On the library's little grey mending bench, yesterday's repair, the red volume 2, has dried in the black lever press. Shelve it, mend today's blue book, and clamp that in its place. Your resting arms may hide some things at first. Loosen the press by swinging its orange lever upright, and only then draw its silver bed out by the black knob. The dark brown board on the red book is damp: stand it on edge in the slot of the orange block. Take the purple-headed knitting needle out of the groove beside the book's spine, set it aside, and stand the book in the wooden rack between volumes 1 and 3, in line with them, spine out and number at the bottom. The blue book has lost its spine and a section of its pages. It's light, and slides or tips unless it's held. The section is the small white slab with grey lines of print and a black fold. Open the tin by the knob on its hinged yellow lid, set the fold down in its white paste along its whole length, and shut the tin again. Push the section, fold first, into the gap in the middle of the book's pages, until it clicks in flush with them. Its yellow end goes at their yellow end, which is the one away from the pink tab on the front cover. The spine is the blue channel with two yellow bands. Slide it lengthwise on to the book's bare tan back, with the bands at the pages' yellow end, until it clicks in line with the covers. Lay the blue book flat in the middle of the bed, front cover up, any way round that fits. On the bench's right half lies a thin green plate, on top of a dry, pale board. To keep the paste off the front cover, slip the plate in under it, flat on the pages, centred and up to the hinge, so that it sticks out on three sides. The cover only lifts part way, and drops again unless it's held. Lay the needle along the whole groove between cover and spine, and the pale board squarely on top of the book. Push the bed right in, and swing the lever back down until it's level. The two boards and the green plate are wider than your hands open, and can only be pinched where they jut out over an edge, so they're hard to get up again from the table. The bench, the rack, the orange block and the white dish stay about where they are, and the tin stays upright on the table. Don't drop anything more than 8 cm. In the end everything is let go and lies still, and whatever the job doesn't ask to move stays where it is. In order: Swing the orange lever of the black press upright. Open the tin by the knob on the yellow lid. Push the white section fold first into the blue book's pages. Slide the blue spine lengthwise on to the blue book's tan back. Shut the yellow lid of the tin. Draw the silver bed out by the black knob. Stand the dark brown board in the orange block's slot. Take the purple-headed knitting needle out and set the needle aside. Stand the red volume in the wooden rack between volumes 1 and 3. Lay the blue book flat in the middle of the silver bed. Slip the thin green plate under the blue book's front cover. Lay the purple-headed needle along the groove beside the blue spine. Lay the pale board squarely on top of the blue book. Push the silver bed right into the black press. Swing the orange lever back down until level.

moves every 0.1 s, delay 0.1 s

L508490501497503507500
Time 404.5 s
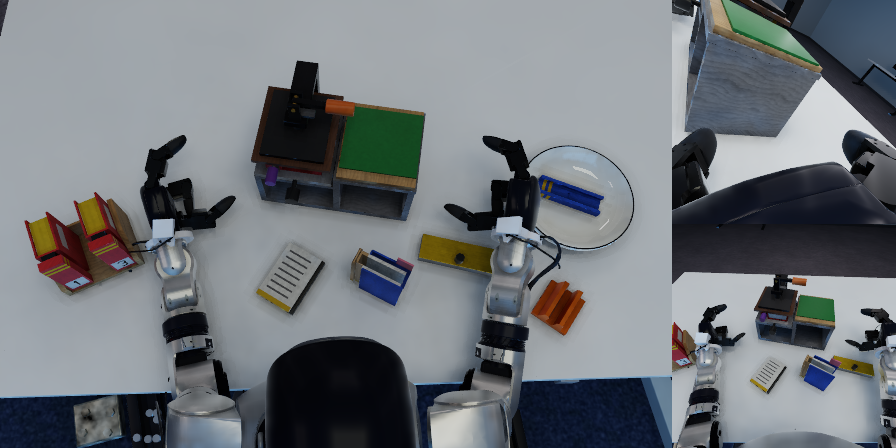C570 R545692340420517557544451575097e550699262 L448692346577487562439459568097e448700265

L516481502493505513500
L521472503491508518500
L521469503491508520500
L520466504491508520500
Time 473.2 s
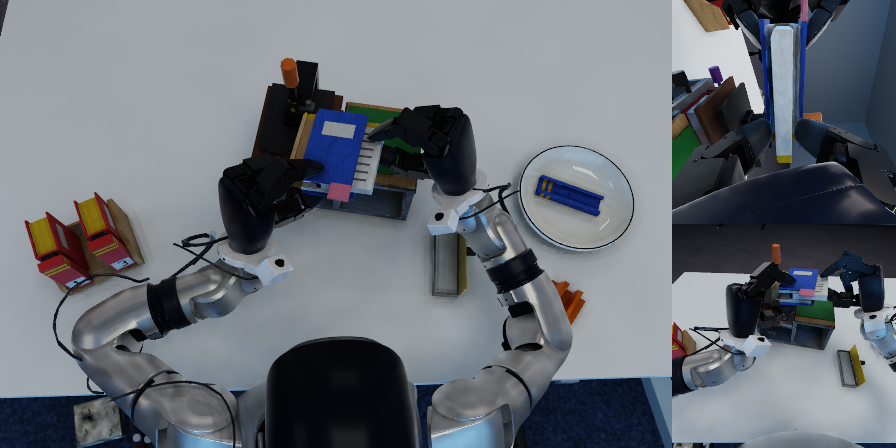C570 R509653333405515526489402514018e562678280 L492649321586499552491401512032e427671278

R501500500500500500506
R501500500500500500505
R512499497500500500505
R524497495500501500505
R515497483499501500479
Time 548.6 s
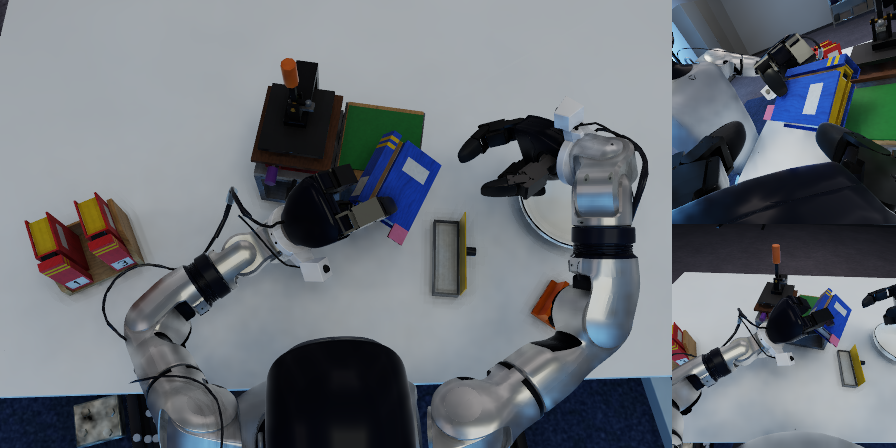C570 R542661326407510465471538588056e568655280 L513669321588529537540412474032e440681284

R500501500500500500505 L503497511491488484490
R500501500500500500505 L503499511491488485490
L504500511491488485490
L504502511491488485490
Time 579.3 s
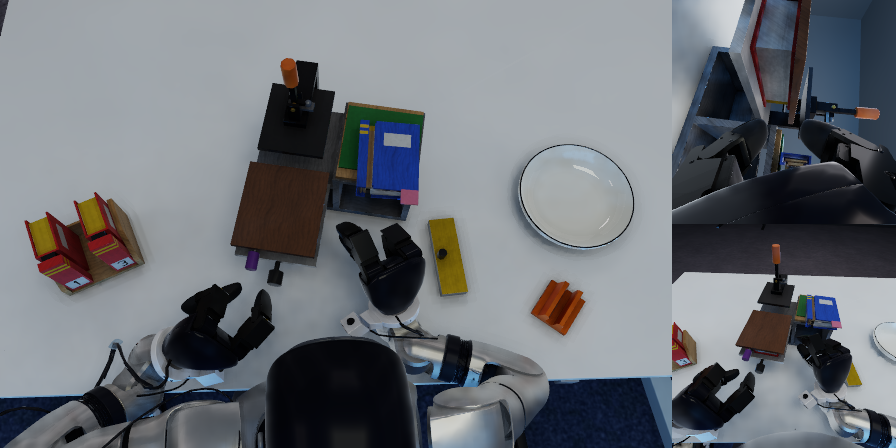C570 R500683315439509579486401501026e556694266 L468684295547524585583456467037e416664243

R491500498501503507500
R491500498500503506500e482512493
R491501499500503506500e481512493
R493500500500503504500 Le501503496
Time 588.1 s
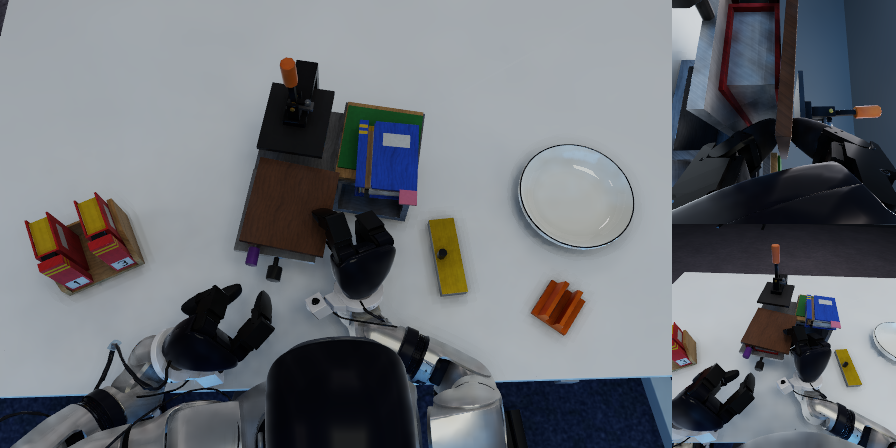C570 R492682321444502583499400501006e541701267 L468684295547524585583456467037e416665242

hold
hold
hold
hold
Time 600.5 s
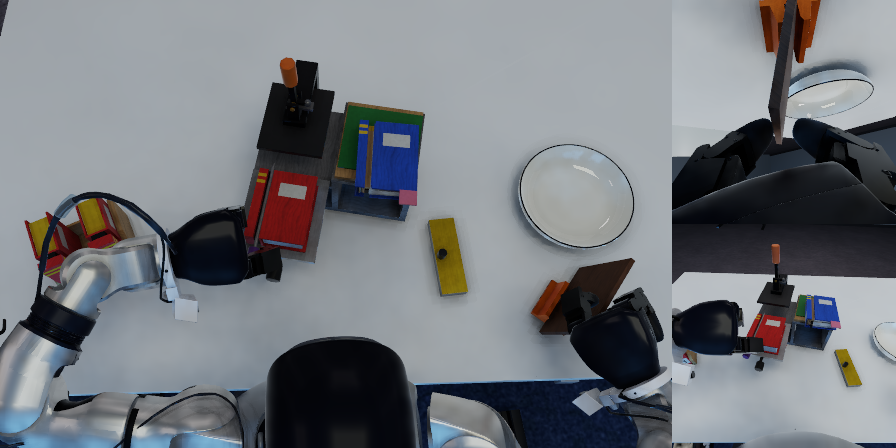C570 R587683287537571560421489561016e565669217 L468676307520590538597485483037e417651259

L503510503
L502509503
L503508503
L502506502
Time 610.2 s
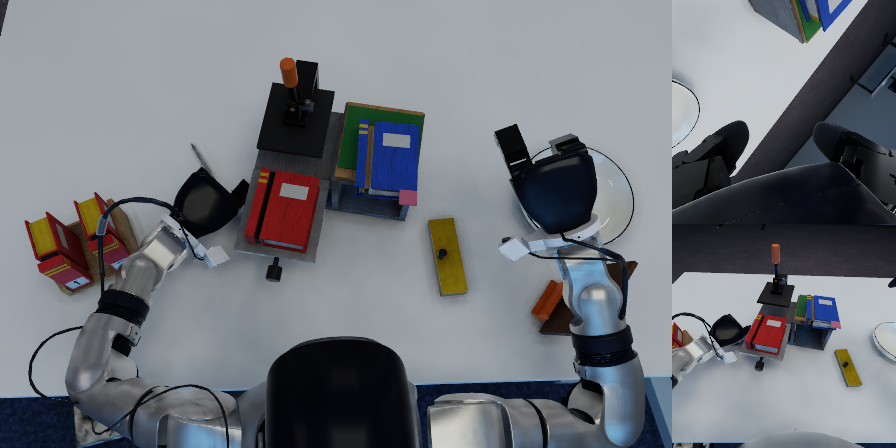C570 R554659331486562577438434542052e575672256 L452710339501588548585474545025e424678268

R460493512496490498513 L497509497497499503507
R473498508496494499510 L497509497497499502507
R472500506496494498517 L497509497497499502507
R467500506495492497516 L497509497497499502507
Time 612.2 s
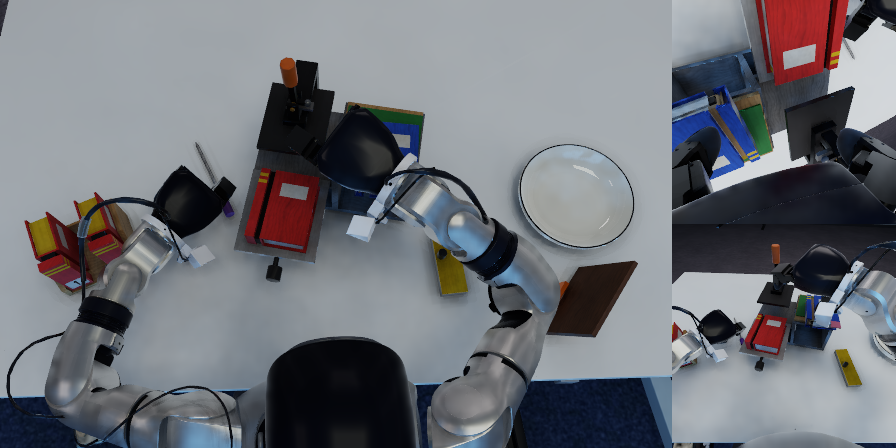C570 R497663330477590536408467523091e554667291 L444704338489587548583482552029e420674265

R472511489494495488505 L495499511499495502500
R472512487493496487505 L496500505
R475511488494496488505 L499499502
R481511490496498489500 L500498501
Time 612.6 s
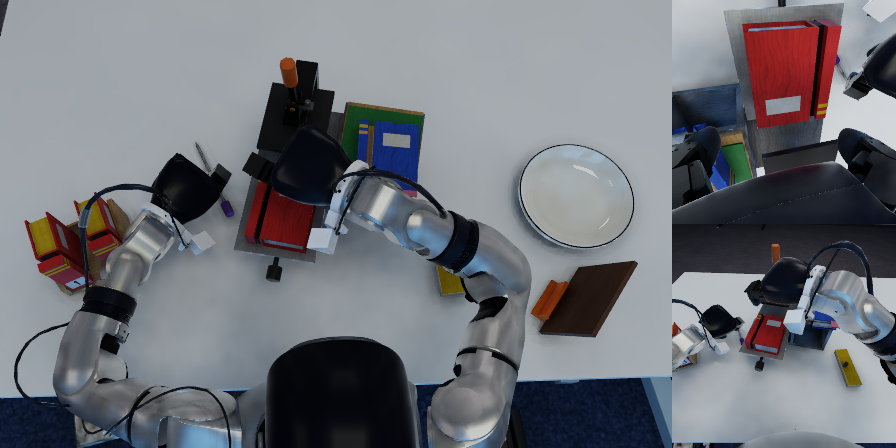C570 R486668325487596524403482518091e546665296 L442704341485588546580484557029e422674267

R486511491498499490500 L501497501
R488508492499499491500 L501497501
R490505494501499493500 L501497501
R492502497502500495500 L501497501
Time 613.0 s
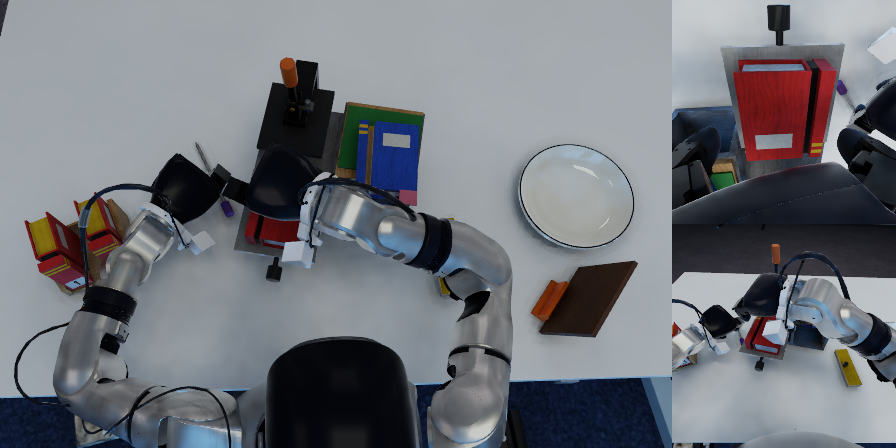C570 R481673320497599516401494516091e540665297 L442704341485588546580484558029e422674267

R494501499503500496500 L501497501
R496500500503500496500 L501497501
R497500501503500497500 L501497501
R496500501503500497500 L501497501
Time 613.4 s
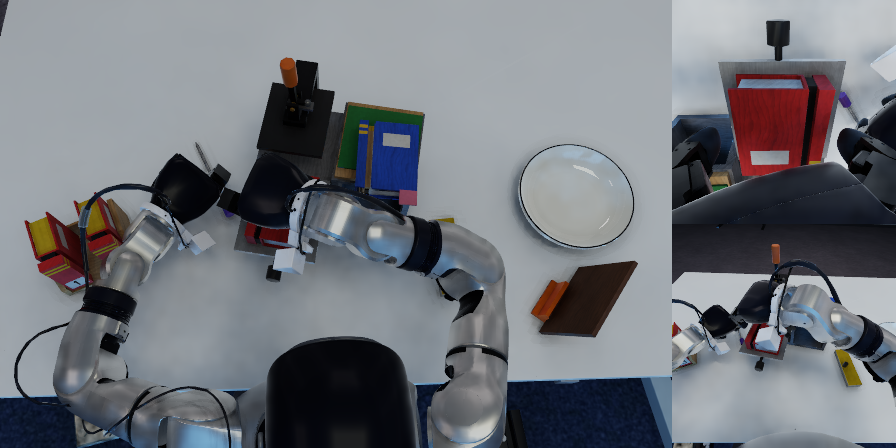C570 R480676318501599514401499515091e538666297 L442704341485588546580484558029e422674267

R496501501504500497500 L501497501
R497501501504501497500 L501498501
R498498502504501498500
R498495502504500499500
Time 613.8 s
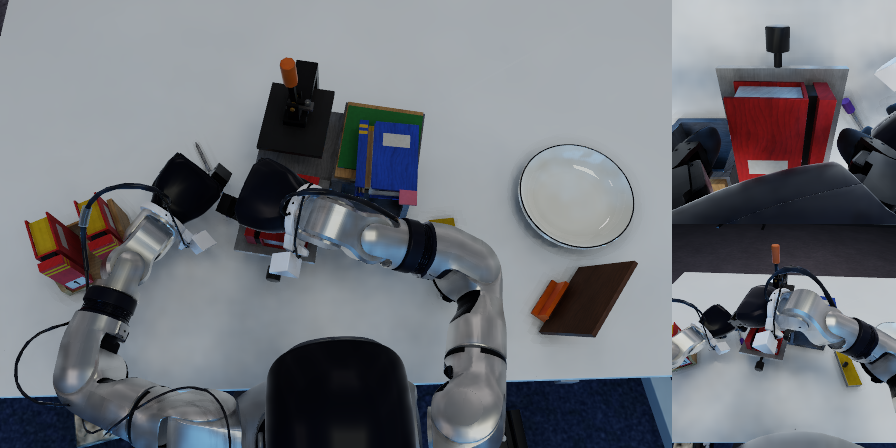C570 R479678318504599513401502515091e538666297 L443704341485587546580484557029e422674268

R498494502504500500500
R498493502504500500500
R498493502505499500500e500492502
R498493502505499500500
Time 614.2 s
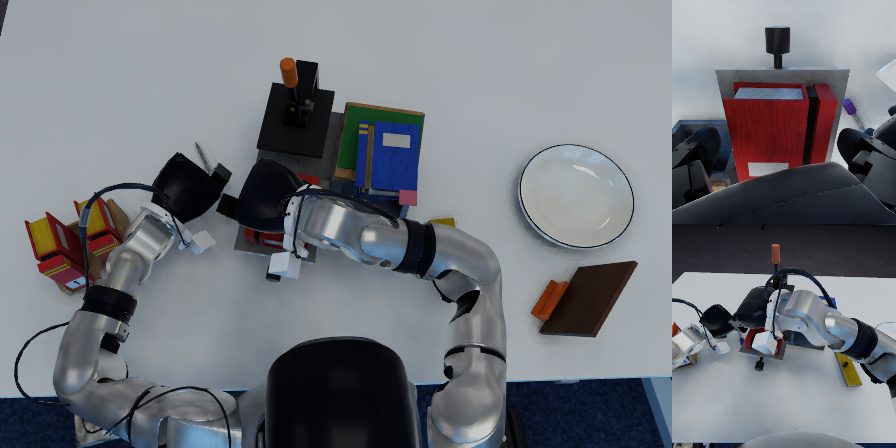C570 R480679318504599512401502516091e538667297 L443704342485587546580484557029e422674268

R497493502504499500500
R497493501504499500500
R497492502504500500500
R497492502504500500500
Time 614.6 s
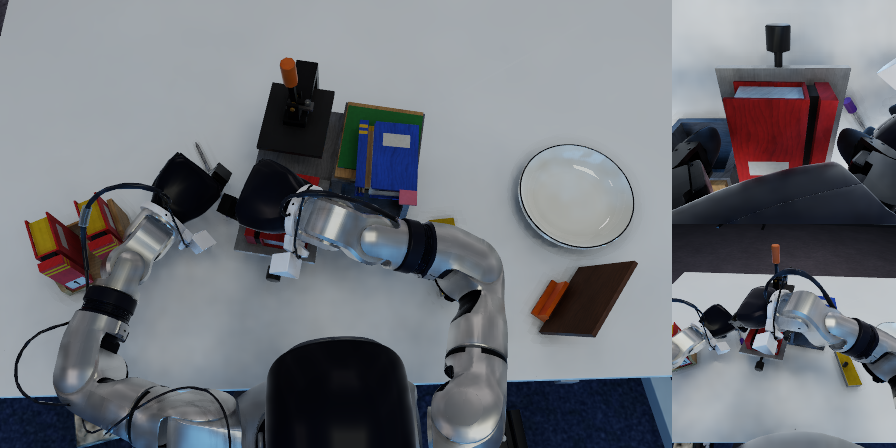C570 R480679318504599513401502516091e538666297 L443703342485587546580484557029e422674268

R497492502504500500500
R497492502504499499500
R497492502504499499500
R498493502504499499500
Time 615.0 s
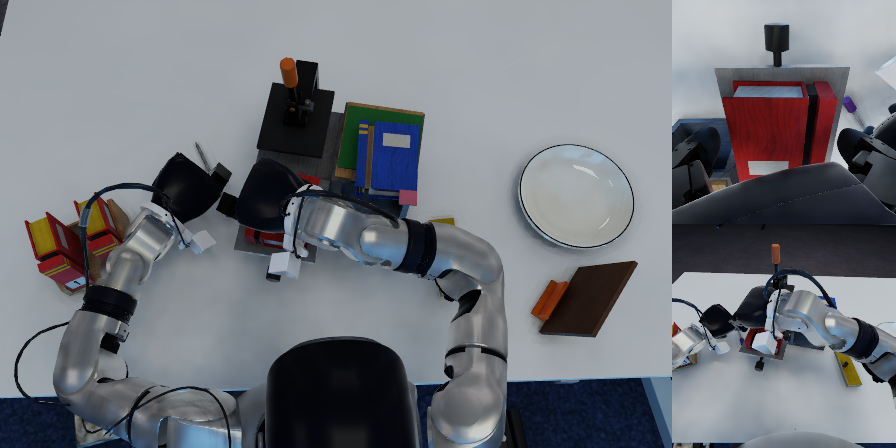C570 R480679318504599513401502516091e538666297 L443703342485587546580484557029e422674268

R498494501504499500500
R498493501504499500500
R498493501504499500500
R498493502504500500500
R498493502504500500500
R498493502504500500500
R498493501504499500500
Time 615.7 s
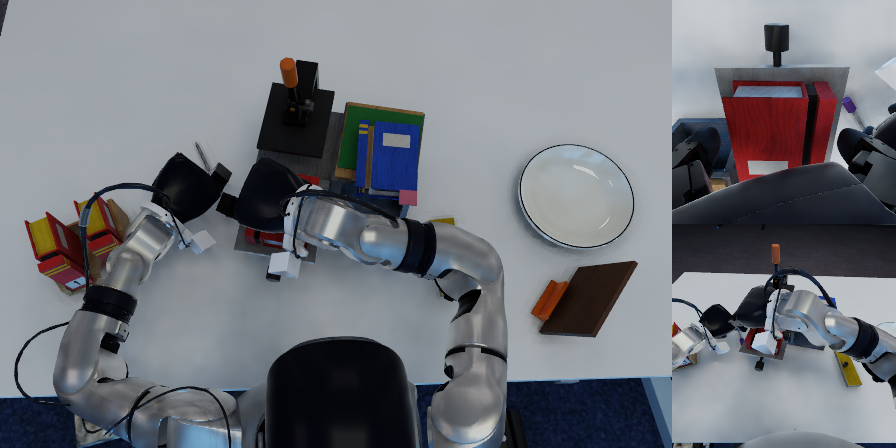C570 R479679318504599513401502516091e538666298 L443703342485587546580484557029e422674268

R498493501504499499500
R498495501503499500500
R499495501503499500500
R499495501
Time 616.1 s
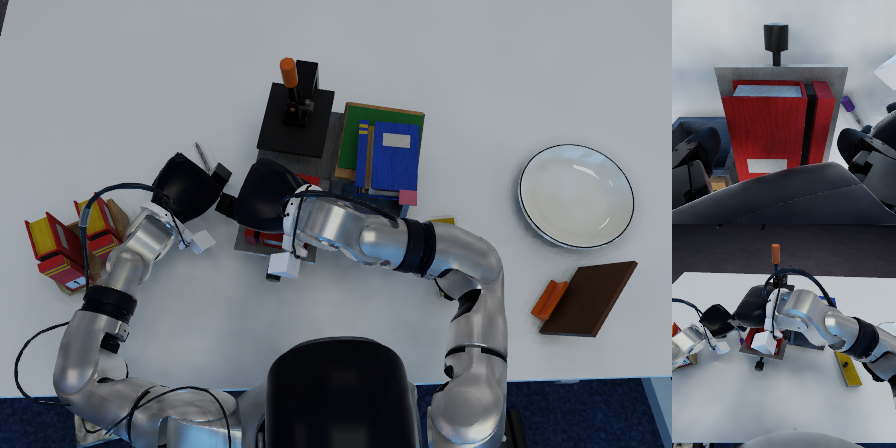C570 R479678318504599514401502515091e538665298 L443703342485587546580484557029e422674268

R499496501
R499501503503500500500
R499505505504500500500
R499507506505500499500
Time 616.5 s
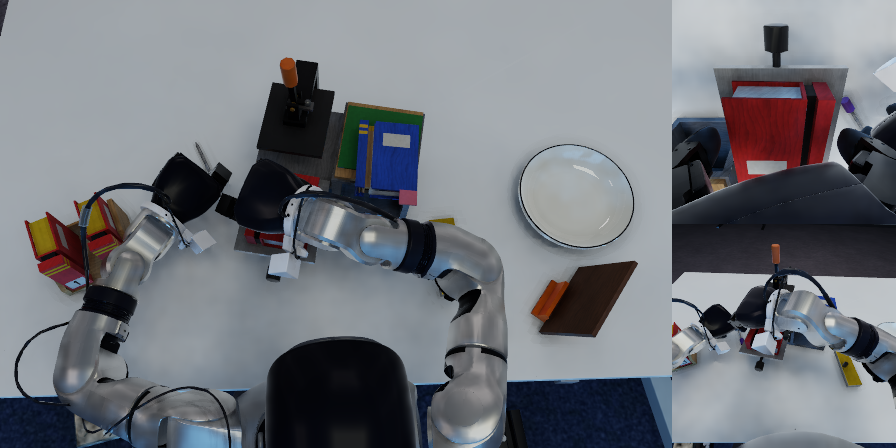C570 R479679318504599514401502515091e538666297 L443703342485587546580484557029e422674268

R500504506505500499500
R500503506504500499500
R500503506504500499500
R500503506504501499500
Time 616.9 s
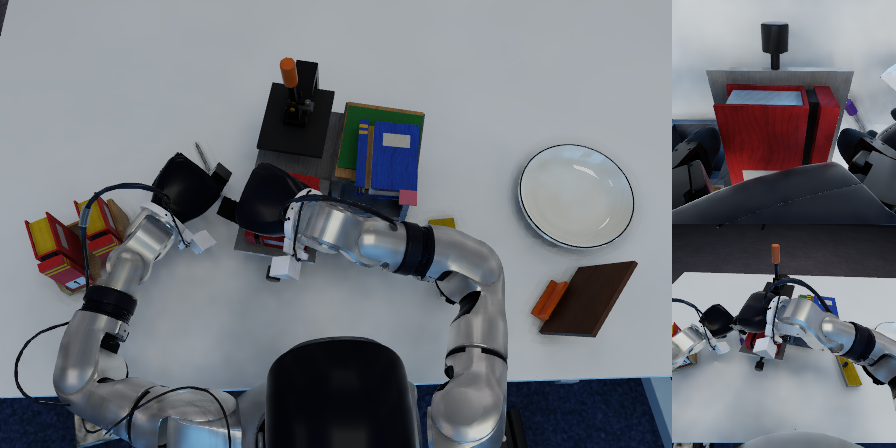C570 R479682319504599515401502515091e538667297 L443703342485587546580484557029e422674268

R500502505505500500500
R500501505505500500500
R500499505504500500500
R499497504504500499500
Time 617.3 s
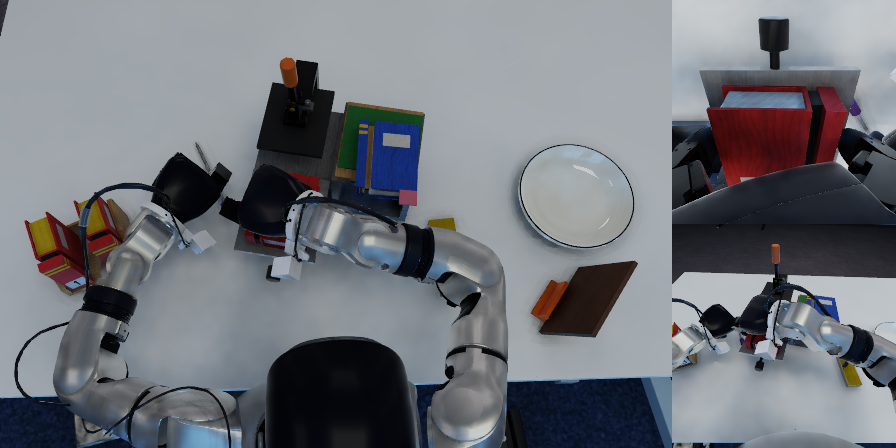C570 R479684319504599516401502515091e539669297 L443703342485587546580484557029e422674268

R499496503503500499500
R500496503503500500500
R499495503503500500500
R499495503503500500500
R499495503503500500500
R499495503503500500500
R499495503503500500500
R499495502503500500500
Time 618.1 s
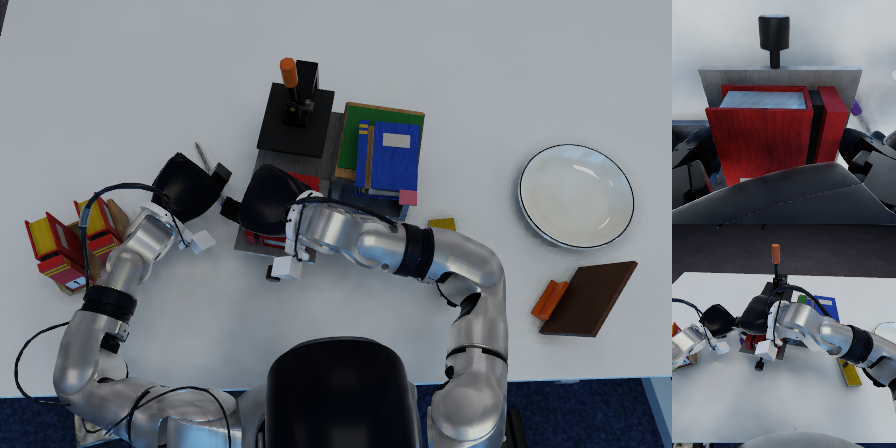C570 R479684320505598517401502515091e539669297 L443703342485587546580484557029e422674268

R499497502
R499498501
R499498500
hold
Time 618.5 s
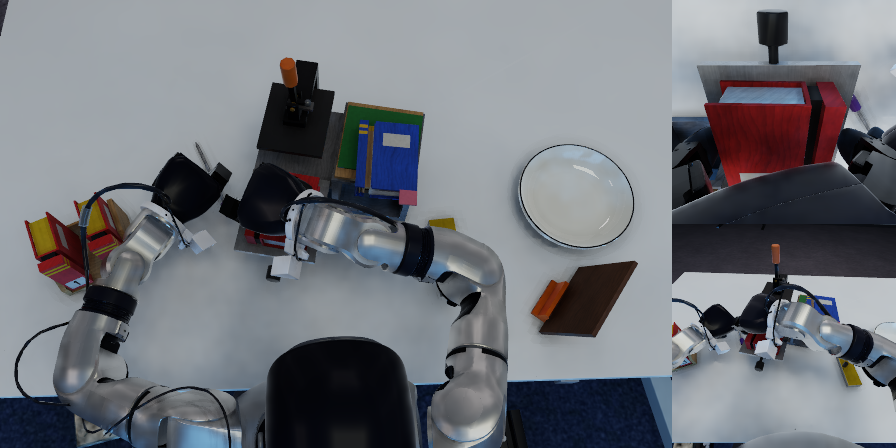C570 R479684320504598519401502515091e539668297 L443703342485587546580484557029e422674268

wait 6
R500502499499500500500
R501505498498500500500
R501505498
R501504498
R501502499
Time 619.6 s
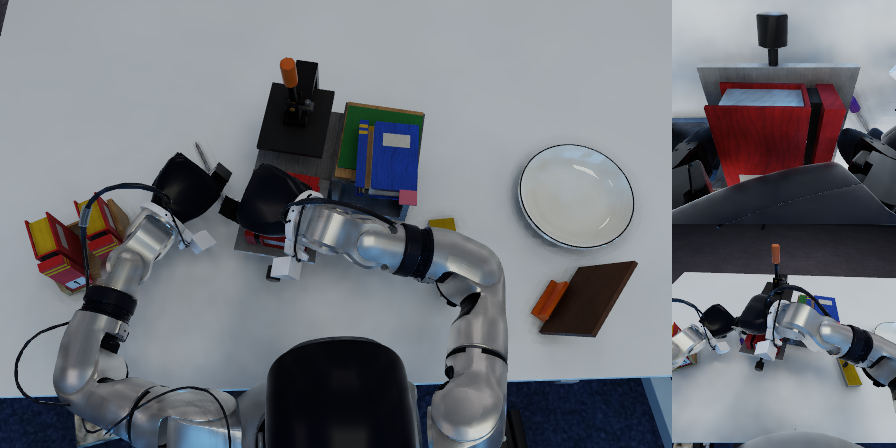C570 R479684320504598518401501515091e539668297 L443703342485587546580484557029e422674268

R501502500
R501502500
R501503500
R501503500
R501502500
R501502500
R501502500
R501503500
R501503500
R501502500
R501502500
R501502500
R501502500499501500460
R501502500499501500460
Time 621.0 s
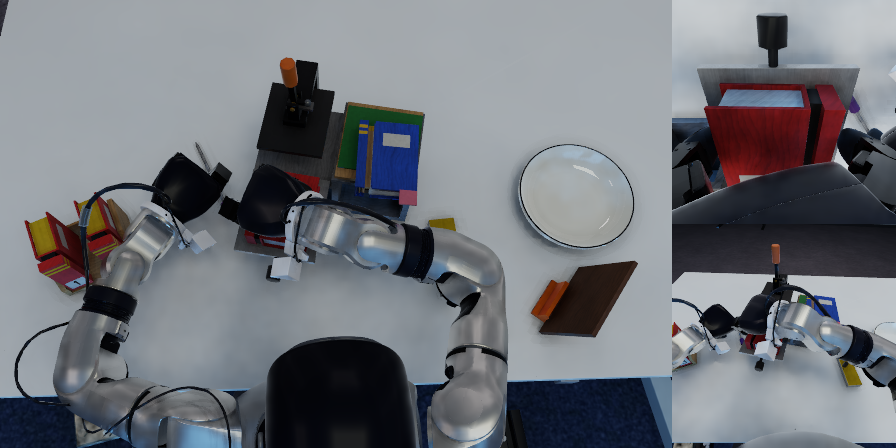C570 R479684320504598518401501515088e539669297 L443703342485587546580484557029e422674268

R501502500499501500460
R501502500499500500460
R501502500499500500460
R501502499499500500460
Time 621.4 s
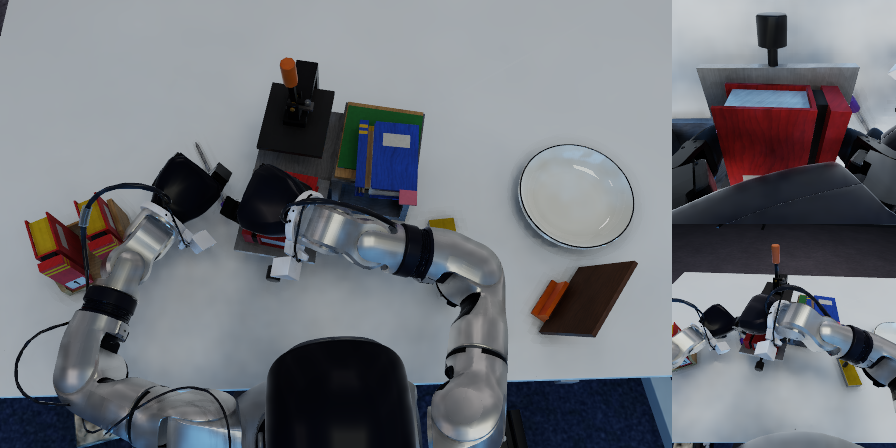C570 R479684320504598518401501515083e539668297 L443703342485587546580484557029e422674268

R501502500
R501502500
R501502500
R501502499
R501502500
R501502500
R501502500
R501502500
R501502500
R501498499
R501494498498501500490
R501486497
R499478496
R502473493499494506490
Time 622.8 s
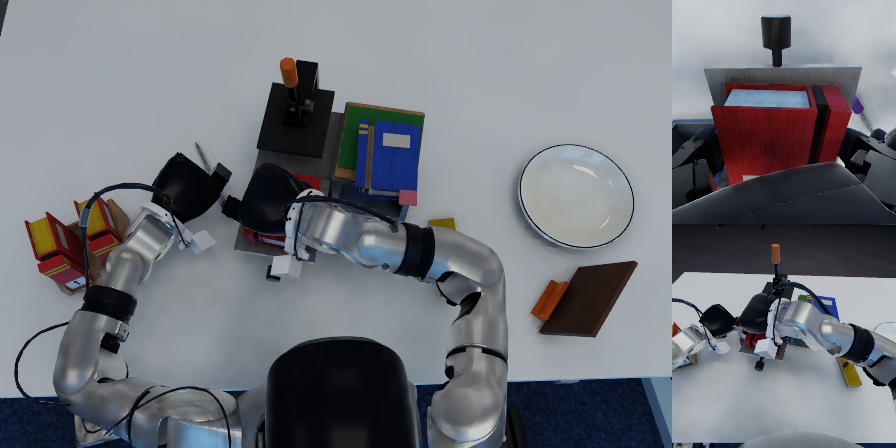C570 R480682319506599516401503517083e539668297 L443703342485587546580484557029e422674268

R507472489496489510490
R510476485495484513490
R508479484494482515490
R508482485494482515490 L507488494498502493500
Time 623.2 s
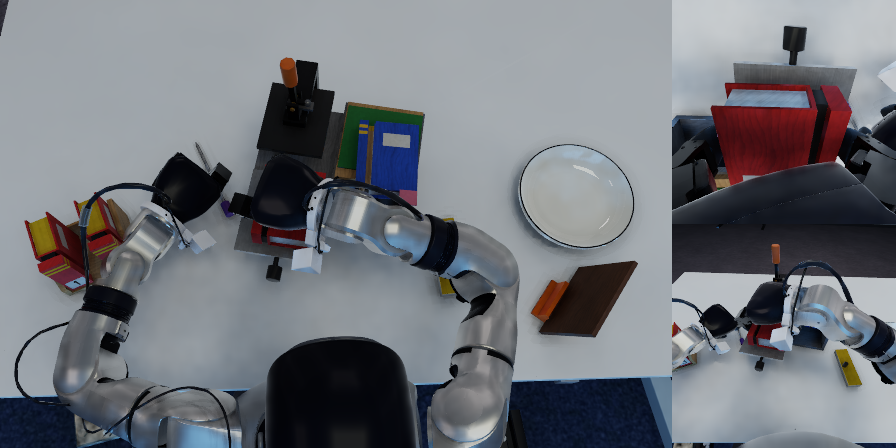C570 R484676317495599510400494506083e544666296 L443703342485587546580484557029e422674267

R507483486495483515490 L514477487496504487500
R505487490496488511490 L515478486496505486500
R505488490496488510490 L515476486495505485500
R507488490496487511490 L515472485495505484500
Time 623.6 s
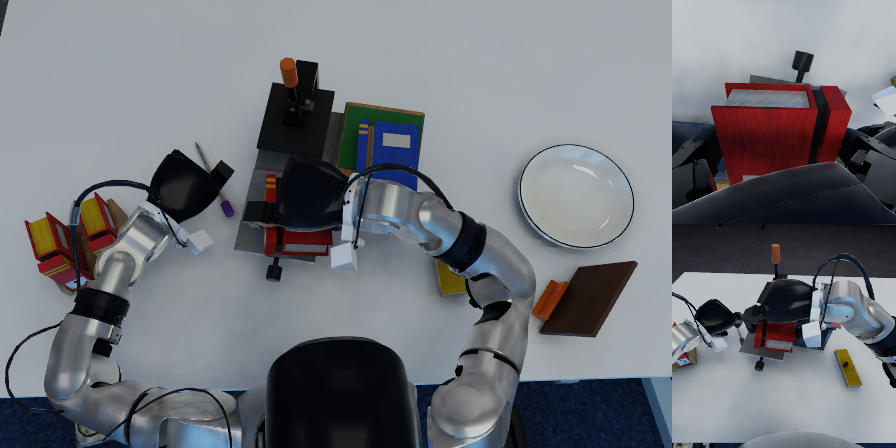C570 R487673314480598501402480490083e549668294 L446697339497589545580475555029e420672266

R507490492496489510490 L513475486496505486500
R507489491496488511490 L515474485496505485506
R507488489495487513490 L516472484495506483506
R506490491496489511490 L512477487496505486506
